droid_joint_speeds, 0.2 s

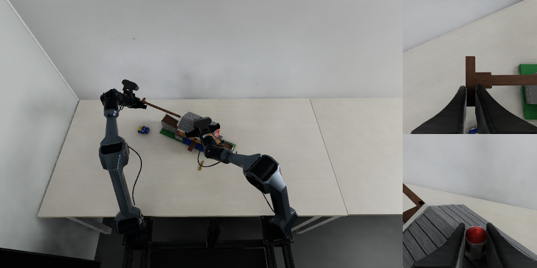R joints 48 117 -72 53 -34 -37, 460 33 178, 92 29 -27, 30 -95 0, 20. L joints 11 137 -133 -25 63 44, 591 339 163, 54 -27 -80, -45 -89 0, 9. Camera -170 17 1070, 53 0 -85, -1 -100 -1

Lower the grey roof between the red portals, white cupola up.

[0.00, 0.00, 0.00, 0.00, 0.00, 0.00, 1.00, -0.03, -0.09, 0.17, 0.00, -0.09, 0.01, 0.94]
